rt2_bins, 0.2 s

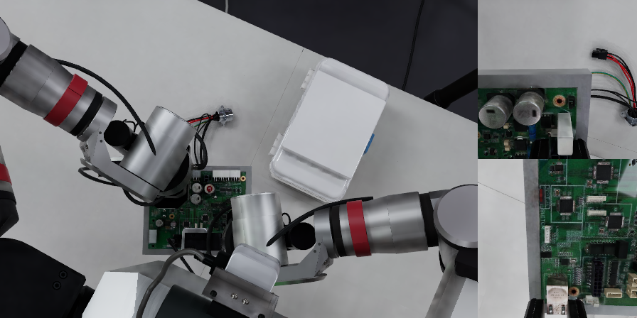R 159 12 174, -3 8 -100, 92 39 0, 16. L 214 169 170, 1 0 -100, 92 39 1, 13. Camera 146 16 1166, 14 6 -99, 41 -91 0

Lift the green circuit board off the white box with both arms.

0 122 129 121 128 128 127 255 123 129 122 128 129 127 255
